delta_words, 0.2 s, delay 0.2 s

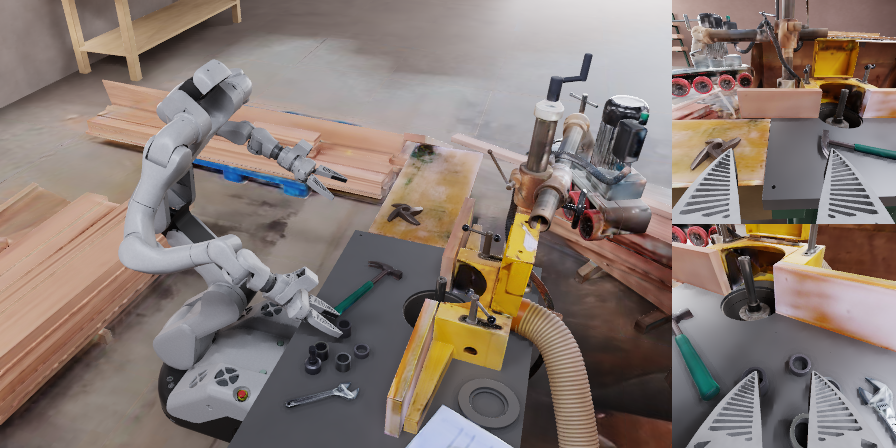R -2 1192 1237, 73 68 7, 11 -1 -99, 66. L 7 1090 1819, 85 39 -34, -37 -1 -93, 119. Camera 1288, 0 56 83, 100 0 0

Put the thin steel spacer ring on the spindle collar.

R right 46 down 14 near 36 ccw 6 tipleft 4 open 1
